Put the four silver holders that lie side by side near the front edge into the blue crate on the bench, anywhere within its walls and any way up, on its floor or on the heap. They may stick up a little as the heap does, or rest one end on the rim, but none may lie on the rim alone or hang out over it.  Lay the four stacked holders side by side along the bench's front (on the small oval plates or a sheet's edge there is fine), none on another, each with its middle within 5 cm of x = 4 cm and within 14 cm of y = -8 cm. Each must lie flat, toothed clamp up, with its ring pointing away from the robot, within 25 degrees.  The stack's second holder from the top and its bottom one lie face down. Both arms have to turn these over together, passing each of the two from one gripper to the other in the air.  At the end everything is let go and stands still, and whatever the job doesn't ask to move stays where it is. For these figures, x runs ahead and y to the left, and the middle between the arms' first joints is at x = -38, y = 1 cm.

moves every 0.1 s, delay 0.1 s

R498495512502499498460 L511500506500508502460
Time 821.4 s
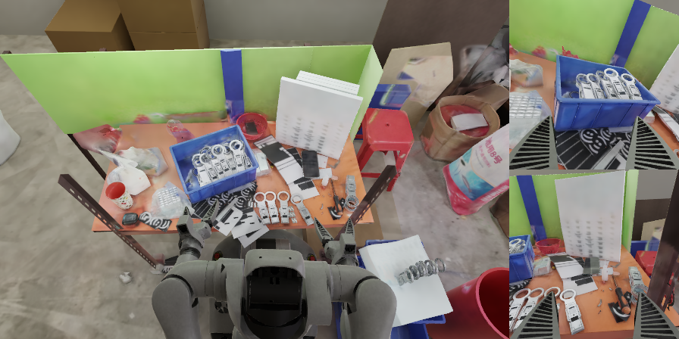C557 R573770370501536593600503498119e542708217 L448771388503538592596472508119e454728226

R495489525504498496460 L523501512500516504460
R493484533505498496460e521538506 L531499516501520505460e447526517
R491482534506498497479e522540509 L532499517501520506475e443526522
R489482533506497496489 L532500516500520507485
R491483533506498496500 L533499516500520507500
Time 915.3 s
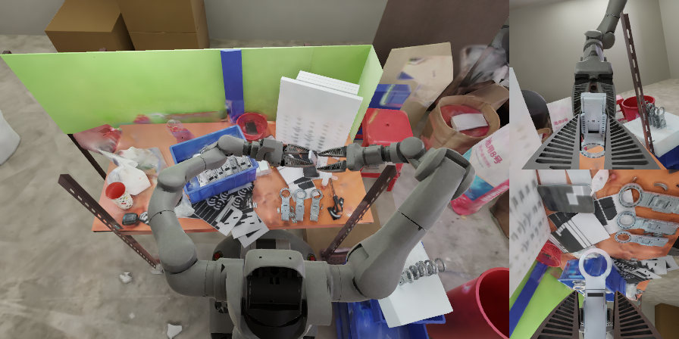C557 R565750423422557526487525404053e619653339 L556747423599507485484527405038e433702376

R523491500498504499500 L485509494511504510490
R517493500498503499500 L486507491513505512490
R517495501499503499500 L487505492513505512490
R511497501 L487506492514505512490
R507500500 L487507492514505511490
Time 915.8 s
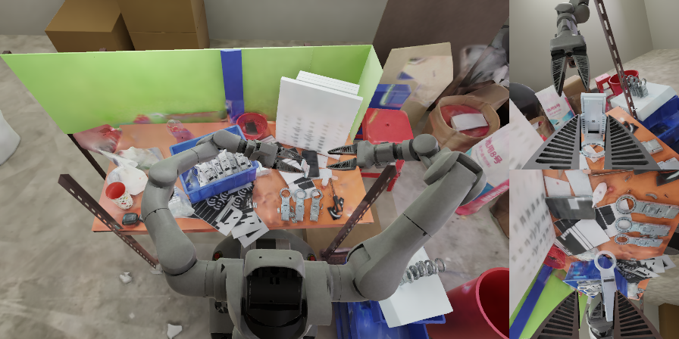C557 R573746422423558527484524404053e621651334 L548755418594530481470540413038e429694375

R505500500 L488508493513506511490e489480496
R505500500 L488509493513506512490
R504500500 L489510492512506512490
R504501500 L489509493513506511490
R503500500e504501495 L490509493513507511490
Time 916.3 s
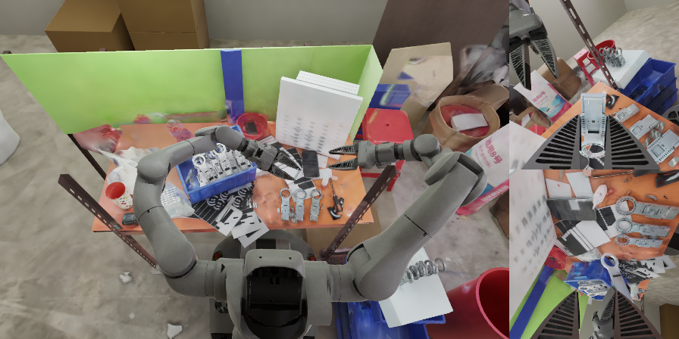C557 R574746422424558528483524404053e621651334 L541763414582554481450550429038e425683374

Re504501495 L490509493513507512490
R498498502 L490509493513507512490
R496498502 L491509493513507511490
R496498501 L491510494512507511490e496486495
R497499500 L491511493512507512490e497487495
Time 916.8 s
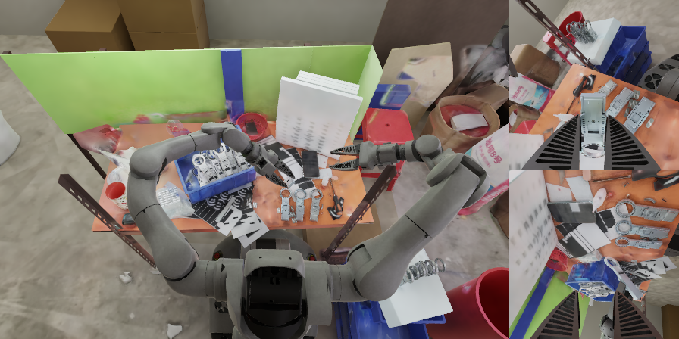C557 R575746422424559528482523404053e622652333 L534771410564575487429552452038e423672371

L491513492512507512490
L491512492512507512490
L492512492512507512490
L493512492513507512490
L493512492513508512490
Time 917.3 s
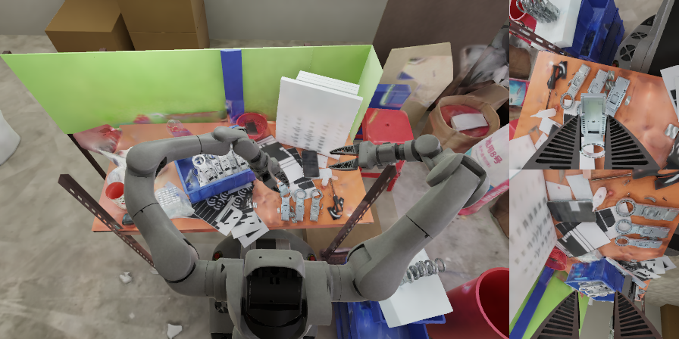C557 R574746422424559528483523404053e622652333 L528778408547588498415544470038e424665370

L493512492512508512490
L493513491512507513490
L493513491512507513490
L492513490512507513490e517495504
L492514490512507513490e519497505
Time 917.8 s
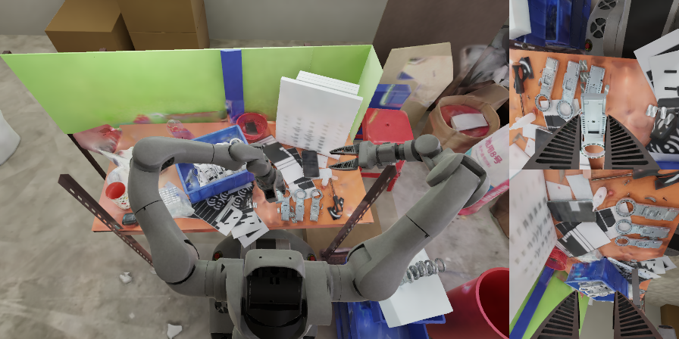C557 R574746422424559528483523404053e622652333 L523786405527595515405528490038e432659370

L493515488512507512490
L492515488512507512490
L492513488513506512490
L492514488513506512490
L495520490509505509490
